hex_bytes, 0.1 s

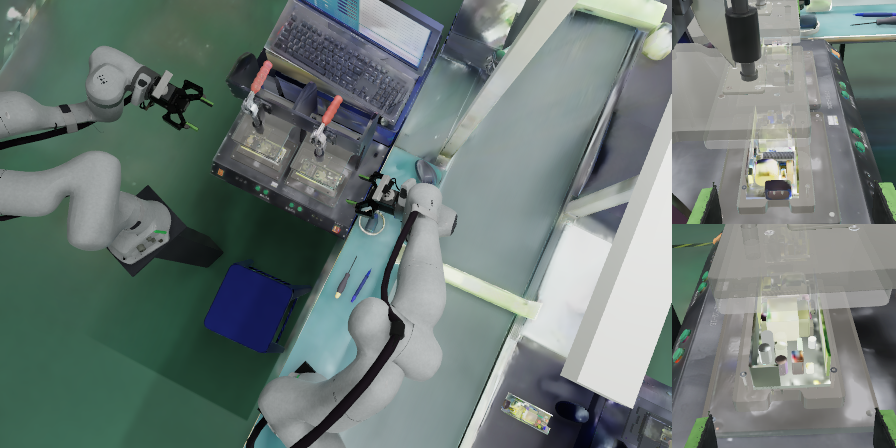R 55 1381 342, -83 37 41, 44 1 90, 85. L -406 1285 543, 85 30 -43, -45 -1 -89, 85. Camera 1441, 0 99 16, 100 0 0

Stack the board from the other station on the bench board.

8008008008008008000707527CC8A180C7FF7FA07B
